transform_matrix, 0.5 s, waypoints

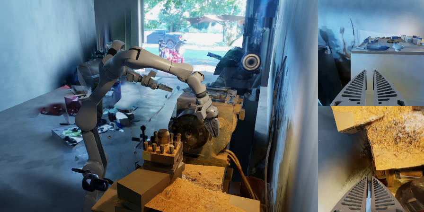R 645 -447 227, 38 0 -93, -84 42 -34, 9. L 361 254 268, 95 -2 -33, -2 -100 -1, 20. Base. Camera 454 -1864 905, -8 94 -34, 100 9 0
right matrix: -0.386 -0.843 0.375 0.645 -0.909 0.416 -0.001 -0.447 -0.155 -0.342 -0.927 0.227; gripper: 0.009
left matrix: 0.326 -0.020 0.945 0.361 -0.015 -1.000 -0.016 0.254 0.945 -0.009 -0.326 0.268; gripper: 0.020
base: 0.000 0.000 0.000

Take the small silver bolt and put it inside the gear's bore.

right matrix: 0.090 -0.795 0.600 0.671 -0.959 0.092 0.267 -0.372 -0.268 -0.600 -0.754 0.371; gripper: 0.003
left matrix: 0.327 -0.020 0.945 0.361 -0.015 -1.000 -0.016 0.254 0.945 -0.009 -0.327 0.268
